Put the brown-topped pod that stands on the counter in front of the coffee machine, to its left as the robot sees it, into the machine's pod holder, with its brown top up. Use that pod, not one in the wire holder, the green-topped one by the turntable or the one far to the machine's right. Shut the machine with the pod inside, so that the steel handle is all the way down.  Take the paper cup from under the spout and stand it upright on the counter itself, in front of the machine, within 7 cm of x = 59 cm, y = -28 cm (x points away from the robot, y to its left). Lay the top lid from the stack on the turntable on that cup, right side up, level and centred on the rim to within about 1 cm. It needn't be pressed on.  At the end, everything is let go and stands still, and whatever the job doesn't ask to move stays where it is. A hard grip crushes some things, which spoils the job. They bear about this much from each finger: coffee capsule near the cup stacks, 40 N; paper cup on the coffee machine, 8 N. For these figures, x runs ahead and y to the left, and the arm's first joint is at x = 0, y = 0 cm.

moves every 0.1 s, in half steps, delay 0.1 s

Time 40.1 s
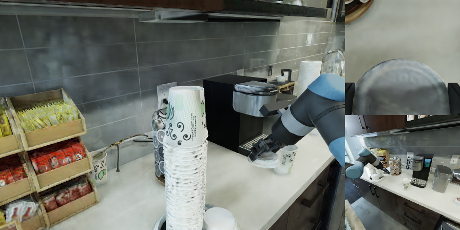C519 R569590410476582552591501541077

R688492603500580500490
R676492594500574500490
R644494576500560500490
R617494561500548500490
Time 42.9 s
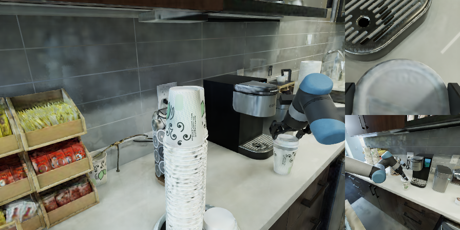C519 R605597451505582557600500491076

R499518503
R498512501
R499508498
R499506498
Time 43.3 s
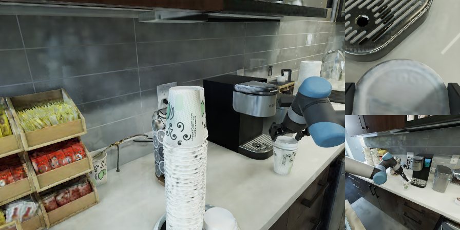C519 R605599452505582557600500491076

R499504498
hold
hold
hold
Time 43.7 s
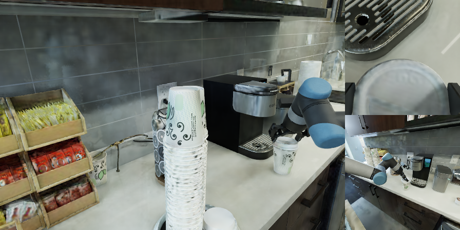C519 R605600452505582557600500491076

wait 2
R500498500500500500514
R500498500500500500509
R500498500500500500509
R500498500500500500509
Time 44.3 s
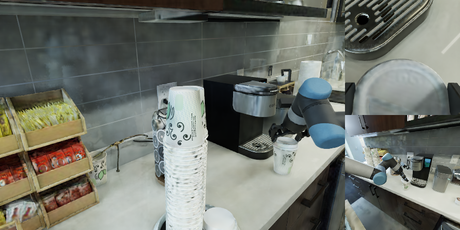C519 R605600451505582557600500491077

R500484500500500500509
R500470500
R498454490
R497442482
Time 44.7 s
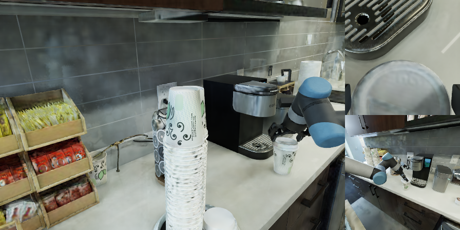C519 R605600451505582556600500491085

R496424461
R494408445
R492398433
R491396424
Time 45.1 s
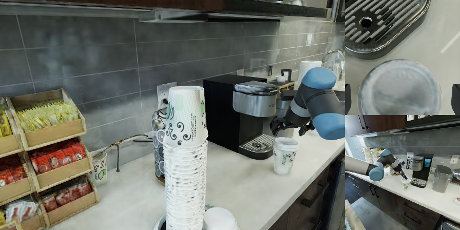C519 R605593448505582556600500491085

R492410433
R491426441
R493450460
R494468472
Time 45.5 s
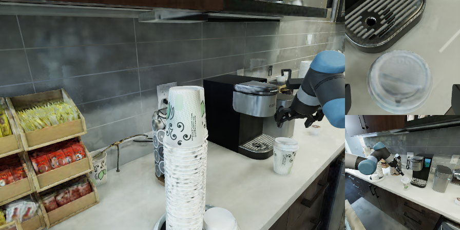C519 R604580440505582557600500491085

R494482485
R495492491
R496496495
R497498497
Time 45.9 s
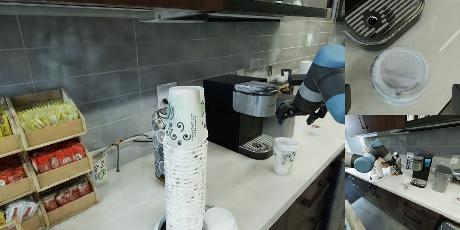C519 R604577437505582557600500491085

R497498497
hold
hold
hold
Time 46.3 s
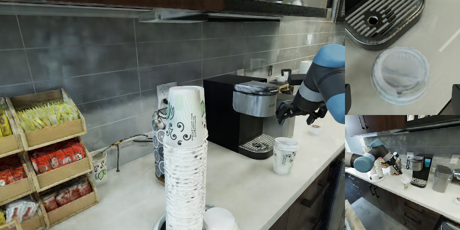C519 R604577437505582557600500491085

hold
hold
hold
hold
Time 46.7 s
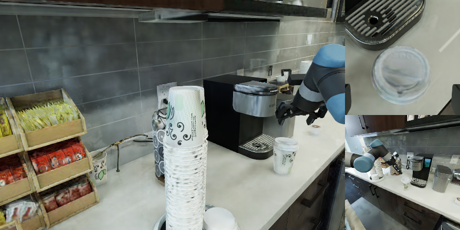C519 R604577437505582557600500491085

hold
hold
hold
hold
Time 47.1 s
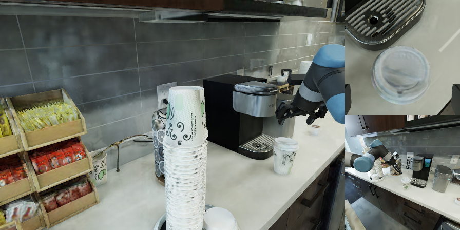C519 R604577437505582557600500491085

hold
hold
hold
hold
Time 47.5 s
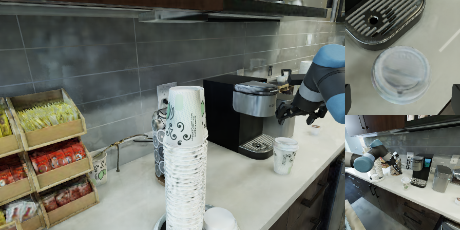C519 R604577437505582557600500491085

done
